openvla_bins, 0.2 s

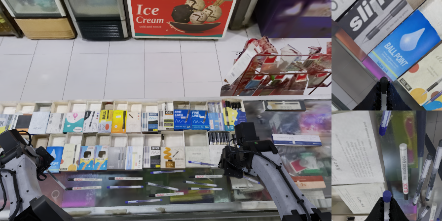R 207 205 859, -27 38 88, -15 89 -43, 8. L -443 198 831, -23 29 93, 65 -66 37, 8. Camera 934, 1 -48 -88

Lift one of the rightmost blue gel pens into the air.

108 117 133 129 125 122 0 122 117 131 132 129 143 0
